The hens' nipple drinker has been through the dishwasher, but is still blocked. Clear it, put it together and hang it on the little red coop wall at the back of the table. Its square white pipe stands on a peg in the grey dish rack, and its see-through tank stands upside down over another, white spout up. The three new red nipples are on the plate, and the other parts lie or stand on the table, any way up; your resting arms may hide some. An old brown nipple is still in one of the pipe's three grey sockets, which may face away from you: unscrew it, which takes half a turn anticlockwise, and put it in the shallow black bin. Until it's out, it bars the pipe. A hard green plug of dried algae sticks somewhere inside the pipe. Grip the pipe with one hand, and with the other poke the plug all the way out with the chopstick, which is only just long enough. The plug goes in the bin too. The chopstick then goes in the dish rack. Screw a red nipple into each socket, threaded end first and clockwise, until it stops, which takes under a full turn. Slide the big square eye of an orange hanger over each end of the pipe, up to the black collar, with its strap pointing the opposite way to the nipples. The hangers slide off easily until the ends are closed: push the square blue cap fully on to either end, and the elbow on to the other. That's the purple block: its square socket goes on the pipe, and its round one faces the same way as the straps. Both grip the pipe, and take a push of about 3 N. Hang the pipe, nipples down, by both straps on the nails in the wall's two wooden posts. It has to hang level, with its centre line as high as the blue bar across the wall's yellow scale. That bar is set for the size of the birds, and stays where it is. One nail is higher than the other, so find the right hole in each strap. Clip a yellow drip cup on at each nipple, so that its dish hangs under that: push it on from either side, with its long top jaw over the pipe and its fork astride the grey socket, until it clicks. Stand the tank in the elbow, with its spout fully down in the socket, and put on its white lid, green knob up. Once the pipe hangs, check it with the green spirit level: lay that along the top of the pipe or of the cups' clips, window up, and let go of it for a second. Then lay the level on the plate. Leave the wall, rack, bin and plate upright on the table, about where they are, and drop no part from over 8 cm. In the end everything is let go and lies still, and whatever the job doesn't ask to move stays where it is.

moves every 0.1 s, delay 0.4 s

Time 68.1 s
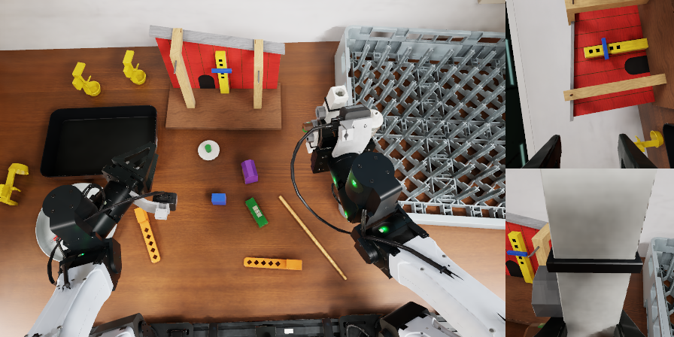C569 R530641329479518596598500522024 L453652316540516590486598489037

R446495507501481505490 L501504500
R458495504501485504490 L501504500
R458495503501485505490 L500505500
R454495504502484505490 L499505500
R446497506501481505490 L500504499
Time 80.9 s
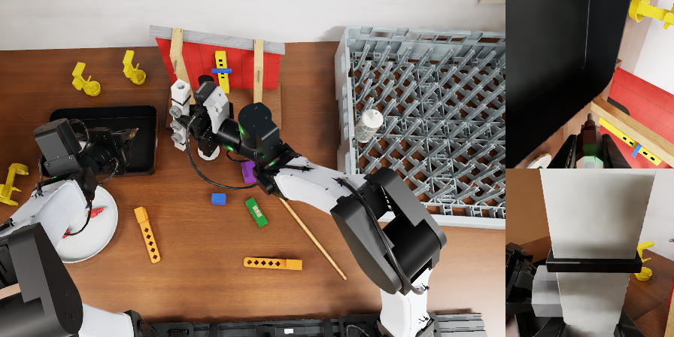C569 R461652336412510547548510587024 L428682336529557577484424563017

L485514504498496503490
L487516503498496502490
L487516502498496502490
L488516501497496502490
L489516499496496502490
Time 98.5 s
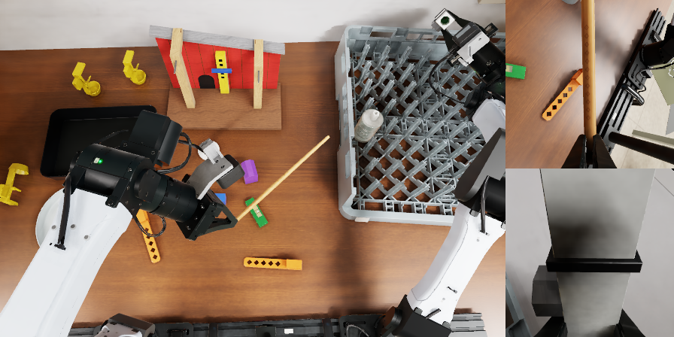C569 R603645393442488580555421529024 L491644280570570486552437443006

L492475490487476491495
L492476490487476491495
L491475492487476491495
L491476492487476491495
L491477492487476491495
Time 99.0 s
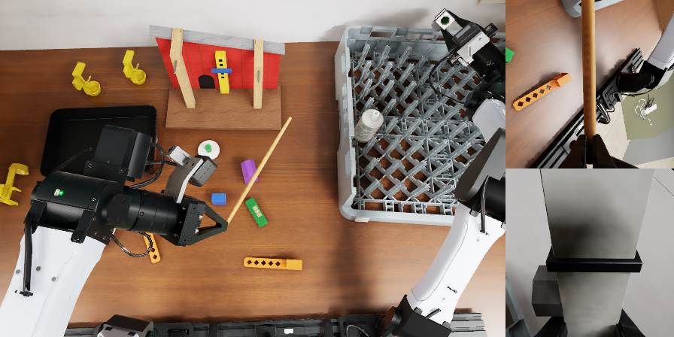C569 R603645393442488580555421529024 L487638276578562496559424473006

L492477492487477491495
L491477492487477491495
L491478492486476491495
L491478492487476491495
L493483493491483493495
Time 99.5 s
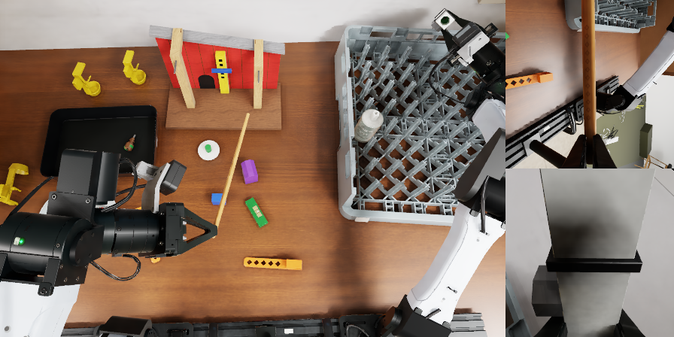C569 R603645393442488580555421529024 L484632272582556511556417504006

L493484495492484494495
L494484495492485495495
L493483495493485495495
L494484495497488497495
L494484496498489498495
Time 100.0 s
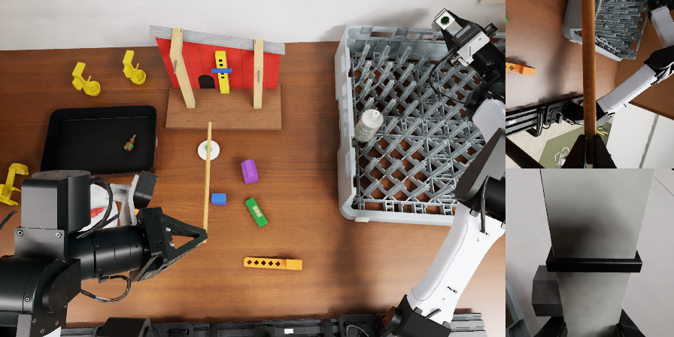C569 R603645393441488580555421529024 L481627270582552523545416531006

L493483495498488498495
L492481495498487498495
L492480495498486498495
L493483496500490499495
L494486497501493500495
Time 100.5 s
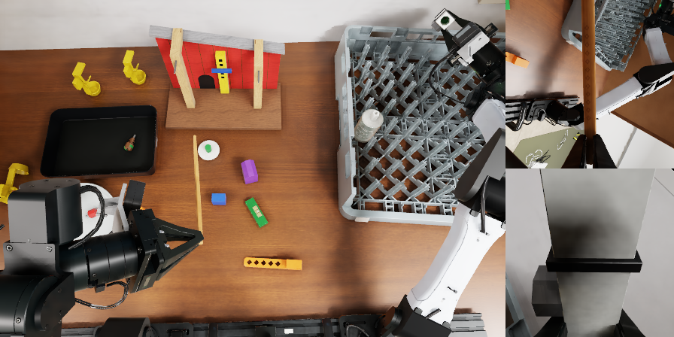C569 R603645393441488580555421529024 L480626268582551528535418546006

L495488498503495500495
L496488498504497501495
L496488498505497501495
L497488498505498501495
L497491498504498501495
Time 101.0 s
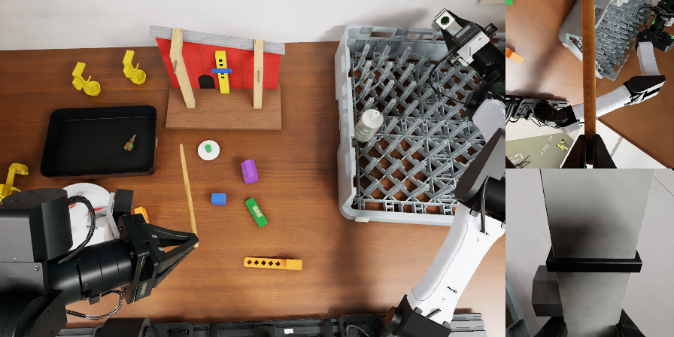C569 R603645393441488580555421529024 L479624267580550533528420553006

L498495498503499501495
L499498499
hold
hold
L497495498496493498495
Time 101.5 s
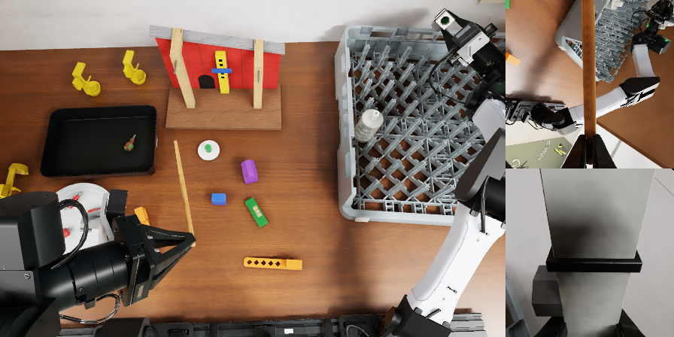C569 R603645393441488580555421529024 L478621267579549536527418551006

L494491495492487496495
L493487493488482494495
R499500500 L493487493486479493495
R491498497500499500490 L492489495486480493495
R484496494500497500490 L492492495485481494495
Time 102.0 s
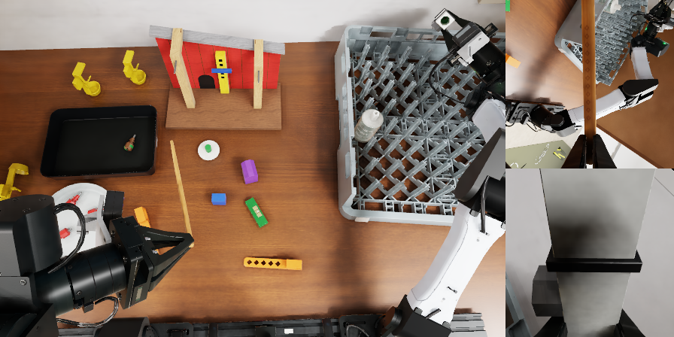C569 R603645393441488580555421529024 L477619266577549540524419554006

R473493488499495501490 L495496498489486495495
R462487484499493501490 L496498499492490496495
R459477483500492500490 L498500499494494498495
R455463481503490499490 L500500500497497499495
R454459478504490499490
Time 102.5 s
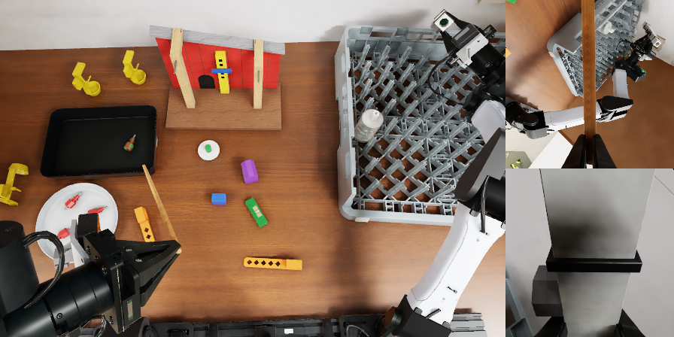C569 R602648392441489580555422529024 L475614263570550551504426568006

R453463476502490499490
R463472481500492500490
R462473480501492500490
R461474479501492500490
R455473476501490500490
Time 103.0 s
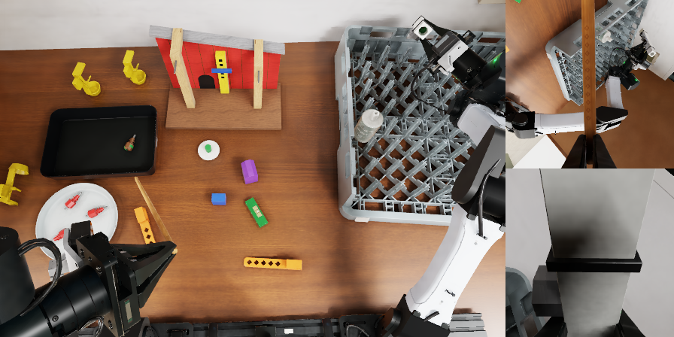C569 R587645387434489574552422535024 L474614262568551552498430571006

R463472480501492500490
R462471479501492500490
R461472477501492501490
R456473474501491501490 L500502500
R464476479500492501490 L500502500
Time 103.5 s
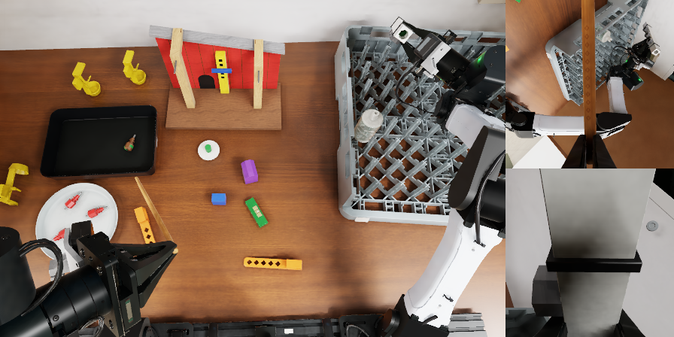C569 R573641382427489567548422540024 L474613262568551552499429571006

R464475478500492500490 L500502500
R463475477500492500490
R457474474500491500490
R464476478501492500490
R465477477501492500490
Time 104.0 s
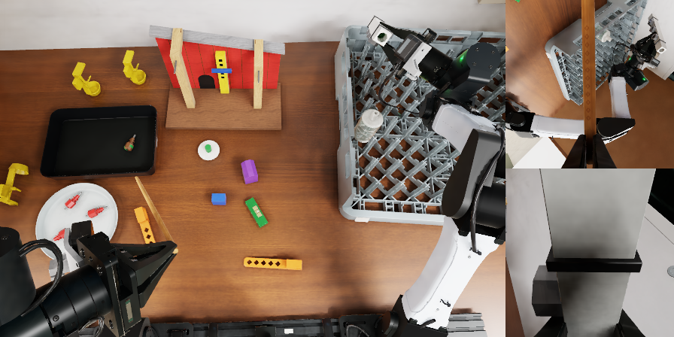C569 R561637377421489561544422543024 L474614262568551552499429571006

R464479476500492501490
R458478473500491501490
R465478477500493501490
R466476476500493500490
R466477476500493500490
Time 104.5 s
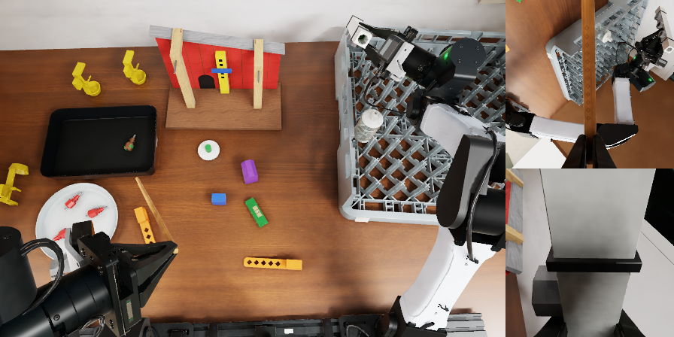C569 R548633371416489553540422547024 L474614262568551552499430571006

R460476473501491500490
R467479477501493500490
R468480477501493500490
R467480476501493500490
R460478473501492500490
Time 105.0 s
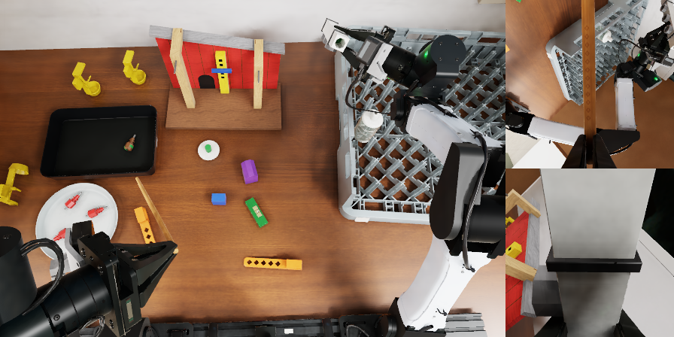C569 R533628365411489544535422551024 L474614262568551552499430571006

R468479476501494500490
R469478476502494501490
R469477477502494501490
R462477475501493501490
R470477478502495501490
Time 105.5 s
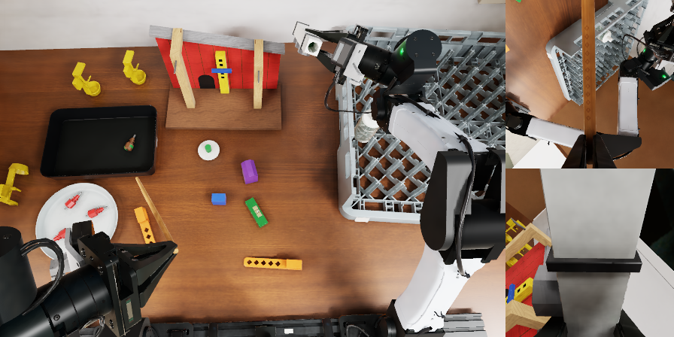C569 R519625359407489534529423556024 L474614262568551552499430571006

R471472478503496501490
R471469479504496501490
R464466476505494501490
R472466479506495501490
R472465479506495502490
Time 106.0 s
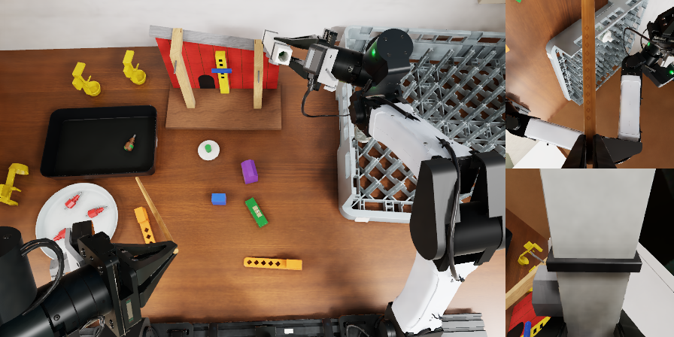C569 R507624354404490526524424560024 L474614262568551552499430571006

R471465479505495502490
R463465476505494502490
R472470480505496502490
R473471481505496502490
R471472482503496502490
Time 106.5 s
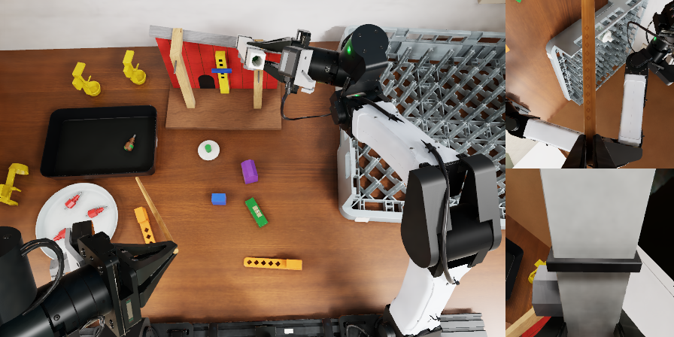C569 R494620348402491517518424562024 L474614262568551552499430571006

R464470479504494502490
R471477482503495501490
R471485484502495501490
R469492487501495501490
R464495486500494501490
